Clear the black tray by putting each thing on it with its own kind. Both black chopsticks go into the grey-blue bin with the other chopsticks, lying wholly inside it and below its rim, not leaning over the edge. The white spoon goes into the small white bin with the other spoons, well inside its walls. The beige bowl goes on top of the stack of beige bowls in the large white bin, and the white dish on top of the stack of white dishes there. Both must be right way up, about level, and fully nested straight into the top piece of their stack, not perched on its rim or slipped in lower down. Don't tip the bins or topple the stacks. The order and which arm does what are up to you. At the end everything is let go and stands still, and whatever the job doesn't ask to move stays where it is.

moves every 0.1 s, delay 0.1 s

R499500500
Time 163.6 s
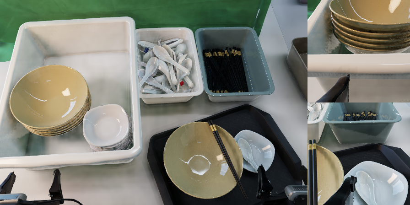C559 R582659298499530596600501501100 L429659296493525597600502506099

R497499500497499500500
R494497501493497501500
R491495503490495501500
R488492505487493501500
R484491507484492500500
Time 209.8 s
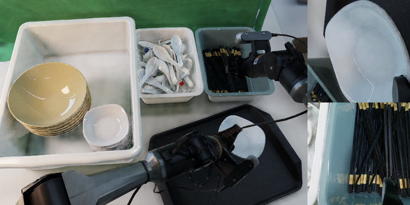C559 R569654373495581558600500510032 L550663314550579535436561453004

L459485502500489501497
L457486502500489502497
L456487501500489502497
L456488501499489503497
L456489501499489503497
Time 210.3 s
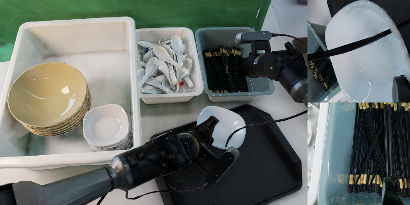C559 R569654373495581558600500510032 L535653315547577543445564446004

L455490501499489503497
L454491501499488503497
L454492501499488503497
L453494502499487503497
L452497502500487503497
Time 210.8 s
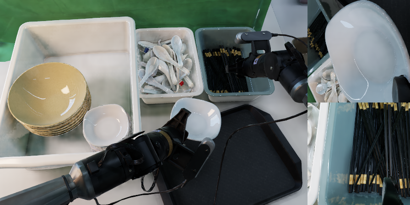C559 R569654373495581558600500510032 L519644315541576550455564438004

L451499502500486503497
L451502502499486503497
L451503502499486503497
L451506501499485503497
L450507501499485503497
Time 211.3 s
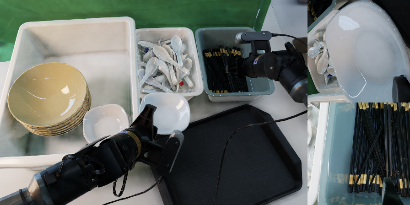C559 R569654373495581558600500510032 L501641316532576557467565432004

L450509502499485503497
L450510502499485503497
L451514501499486503497
L453518501499487503497
L457527501498490504497
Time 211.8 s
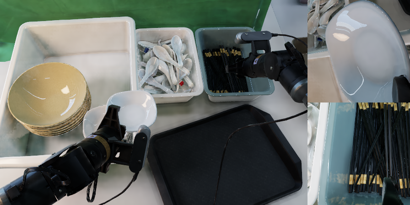C559 R569654373495581558600500510032 L483642317521575563481566427004

L462532501498492504497
L471535501498495503497
L477534501498497502497
L484527501
L489520500
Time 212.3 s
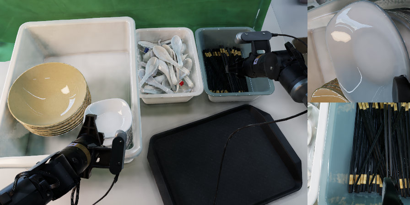C559 R569654373495581558600500510032 L469653317513577563488564424004

L493513500
L495509499
L496507499
L496507499
L496507499498500503497
